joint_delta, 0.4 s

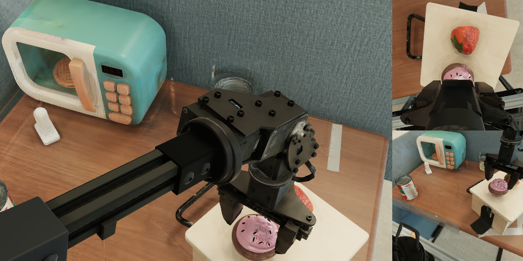R joints -25 -1 17 1 72 -16, 256 -121 156, -3 1 -100, -21 -98 0, 48. Camera 10 -153 596, 59 24 -77, 38 -93 0

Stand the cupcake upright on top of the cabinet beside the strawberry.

R528468426498588531501
